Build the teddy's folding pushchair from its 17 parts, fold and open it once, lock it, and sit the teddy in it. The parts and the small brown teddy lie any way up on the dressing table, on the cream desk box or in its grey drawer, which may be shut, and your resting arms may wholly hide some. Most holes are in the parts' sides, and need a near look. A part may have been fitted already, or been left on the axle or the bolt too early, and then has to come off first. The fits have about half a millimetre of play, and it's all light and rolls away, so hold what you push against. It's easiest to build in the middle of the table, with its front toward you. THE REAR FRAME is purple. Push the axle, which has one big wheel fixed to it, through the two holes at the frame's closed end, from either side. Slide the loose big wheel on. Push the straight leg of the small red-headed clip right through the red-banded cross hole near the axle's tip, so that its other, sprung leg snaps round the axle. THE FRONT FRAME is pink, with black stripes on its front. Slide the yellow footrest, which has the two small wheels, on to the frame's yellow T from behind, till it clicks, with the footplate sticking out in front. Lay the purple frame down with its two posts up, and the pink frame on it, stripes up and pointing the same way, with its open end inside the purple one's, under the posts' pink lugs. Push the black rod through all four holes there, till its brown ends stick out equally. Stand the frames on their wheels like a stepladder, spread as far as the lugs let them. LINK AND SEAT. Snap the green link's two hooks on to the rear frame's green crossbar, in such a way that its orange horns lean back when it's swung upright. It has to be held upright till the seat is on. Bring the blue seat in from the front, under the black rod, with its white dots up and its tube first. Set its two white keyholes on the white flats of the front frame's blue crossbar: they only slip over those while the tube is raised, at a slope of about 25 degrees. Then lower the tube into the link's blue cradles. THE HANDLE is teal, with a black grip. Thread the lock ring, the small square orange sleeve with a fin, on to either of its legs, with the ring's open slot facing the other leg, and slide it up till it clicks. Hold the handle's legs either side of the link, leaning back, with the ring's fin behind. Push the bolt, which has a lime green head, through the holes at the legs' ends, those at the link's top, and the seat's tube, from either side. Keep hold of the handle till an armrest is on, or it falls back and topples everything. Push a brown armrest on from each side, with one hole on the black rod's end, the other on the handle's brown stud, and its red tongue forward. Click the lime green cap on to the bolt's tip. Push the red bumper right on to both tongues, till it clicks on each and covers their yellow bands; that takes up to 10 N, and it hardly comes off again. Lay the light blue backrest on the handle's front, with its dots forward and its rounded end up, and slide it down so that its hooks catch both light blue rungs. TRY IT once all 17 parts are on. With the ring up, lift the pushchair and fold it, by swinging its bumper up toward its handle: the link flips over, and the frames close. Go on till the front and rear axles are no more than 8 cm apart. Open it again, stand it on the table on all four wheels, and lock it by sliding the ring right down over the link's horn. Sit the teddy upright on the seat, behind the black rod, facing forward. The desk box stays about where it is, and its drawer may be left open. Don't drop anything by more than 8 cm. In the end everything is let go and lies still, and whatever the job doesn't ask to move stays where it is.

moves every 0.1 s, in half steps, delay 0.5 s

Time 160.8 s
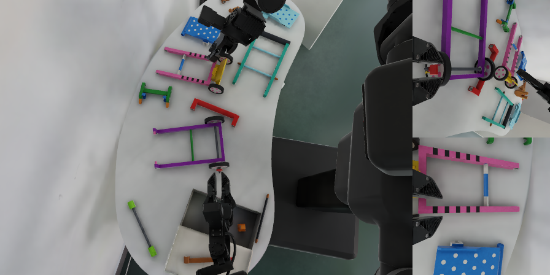C576 R507726386460591512529500596028e595615401 L514718274502549587598481508022e537631159

R494514502
R494512502
R494510502
R496508501
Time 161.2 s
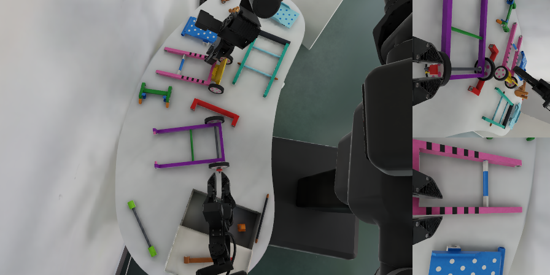C576 R505730386460591512529500596028e591616401 L514718274502549587598481508022e537631159

R496504501501500502472
R498502501501500502472
R500502500500500500481
R500500500500500500489
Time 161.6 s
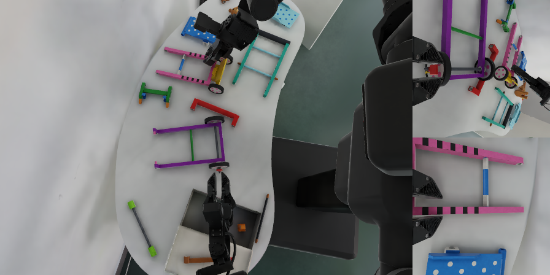C576 R504733386460591512529500596028e589617400 L514718274502549587598481508022e537631159

R502500499500500500489
R502500499500500500489
hold
hold
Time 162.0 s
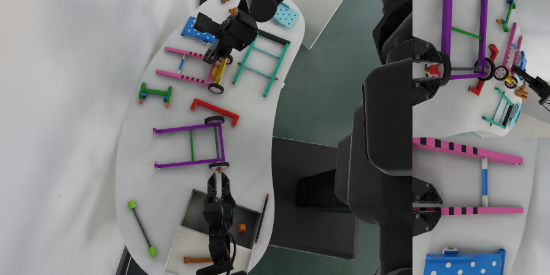C576 R504734386460591512529500596012e589618400 L514718274502549587598481508022e537630159

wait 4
L521506492485506506505
L544510486471512509505
L552504485467516510500
L552504485467516510500
L551504487467516510500
L553504487466516511500
L555502488467516510500
L555502488467518508500
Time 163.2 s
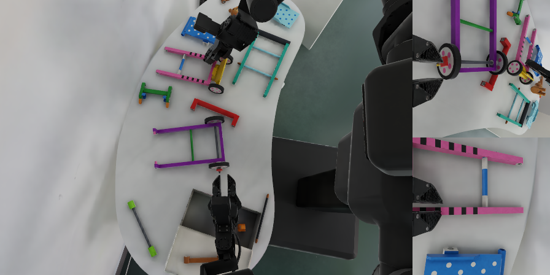C576 R504734386460591512529500596012e589618400 L520720272505561579599486505025e537628158

L553504488467518508500
L551504489467518510500
L553506487467518510500
L553508488467518510500
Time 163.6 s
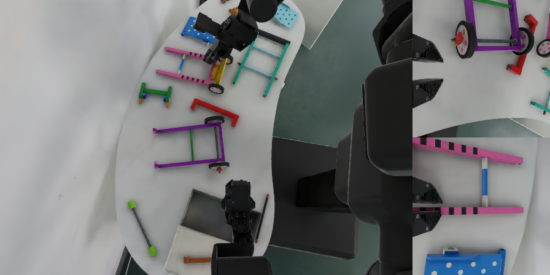C576 R504734386460591512529500596012e589618400 L530723267507580560600494497026e533624160

L535504497481512505500
L529506498482510504500
L528508489479508506500
L536508493480510503500
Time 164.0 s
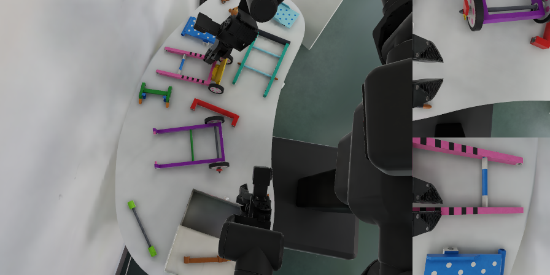C576 R504734386460591512529500596012e589618400 L541725263506593537599498487026e522625172

L518506497488506502500
L516506496490504502500
L516506492488504502500
L519506493488504502500
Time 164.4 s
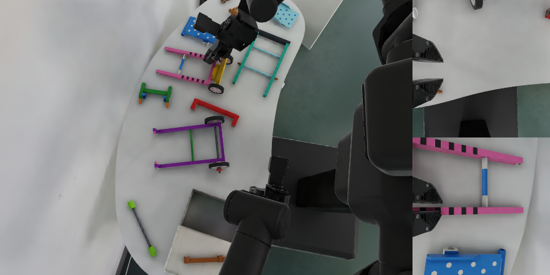C576 R504734386460591512529500596012e589618400 L549726261504598520598501479026e513628187

L515506494490504502500
L513504495490504502500
L511504496491504504500
L511504496493504503500
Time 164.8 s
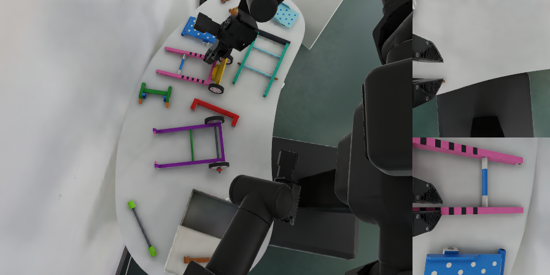C576 R504734386460591512529500596012e589618400 L553727260502599510597501474026e510630199

L507504497
hold
hold
hold
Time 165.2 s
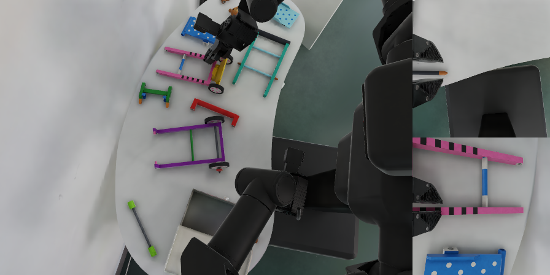C576 R504734386460591512529500596012e589618400 L556727259500600502596501470026e508631208

L498516501
L498530501
L502532499
L504526499
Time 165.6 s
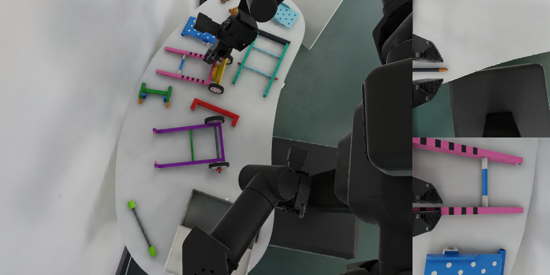C576 R504734386460591512529500596012e589618400 L557728258499600500595501469026e508631211

L504522499
L504518499
L504516499
L504516499
L504514499
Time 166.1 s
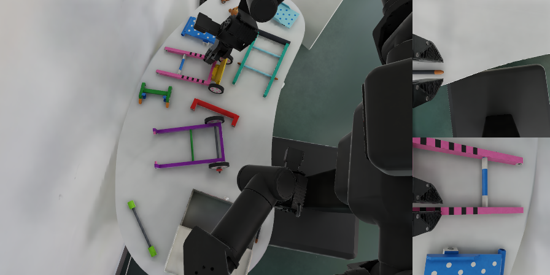C576 R504734386460591512529500596012e589618400 L557733259499600501595501470026e509634211

L504512499
L504510499
L504506499499498498474
L504502500499498498474
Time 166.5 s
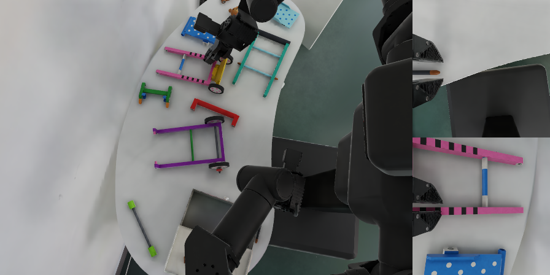C576 R504734386460591512529500596012e589618400 L556736259499600500595501470026e509636211

L503502501500500500483
L503502501500500500494
L502500499499500498494
L502500499499500498494
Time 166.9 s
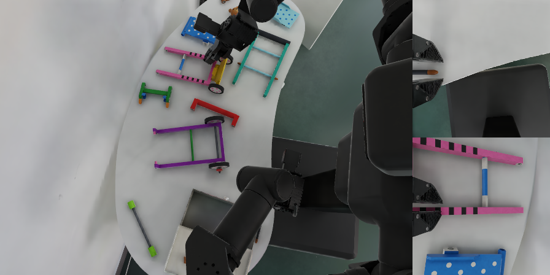C576 R504734386460591512529500596012e589618400 L557738258499600500595501470022e510637211

Le504510494
Le504510494
hold
hold
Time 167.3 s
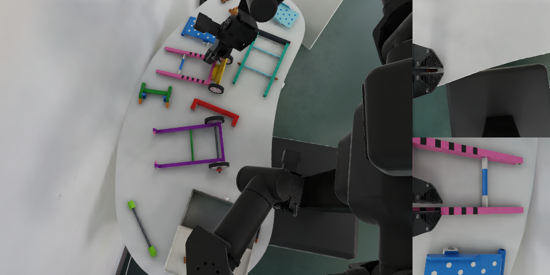C576 R504734386460591512529500596012e589618400 L557738259500600500595500470007e510637211

hold
R499472496
R499442492499498498490
R489434493
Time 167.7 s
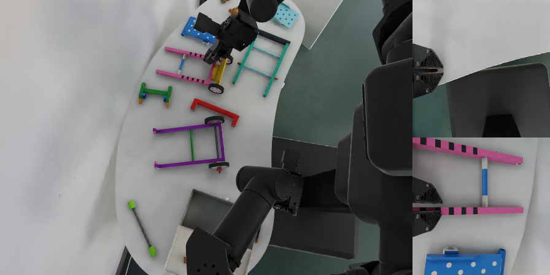C576 R504734386460591512529500596012e589618400 L557738258500600500595500470007e510638211

R480434480501496502490
R487438460499494498490
R485434448497490499490
R485454471
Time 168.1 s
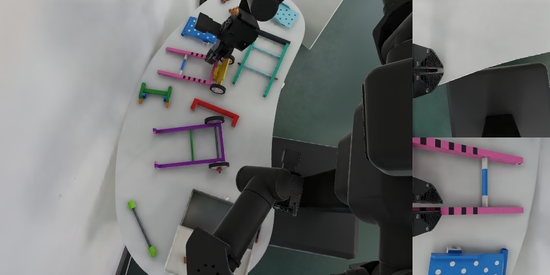C576 R506732386462592512528499596012e590617400 L557738259500600500595500470007e510638211

R488462468500494500490
R493460453500494496490
R486450435499490496490
R483464460499492498490
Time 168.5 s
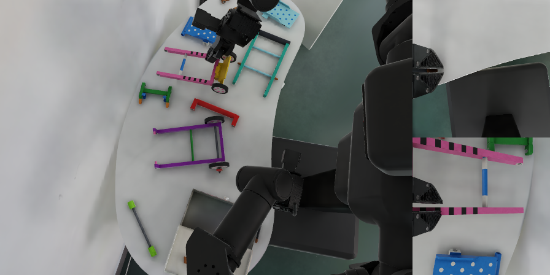C576 R506720380464593510525499597012e592614401 L557738259500600500595500470007e510638211

R486476458499494498490
R490478444500494496490
R489474425499490496490
R487480454500492500490
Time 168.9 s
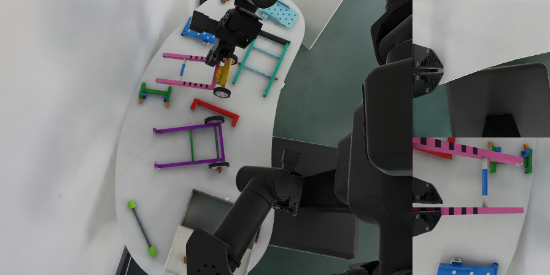C576 R505712370467594508520499598012e590612401 L557738259500600500595500470007e510638211

R489488453499492498490 Le505510496
R490492440499492496490 Le505510496
R488490423499490496490
R493492453499494498490
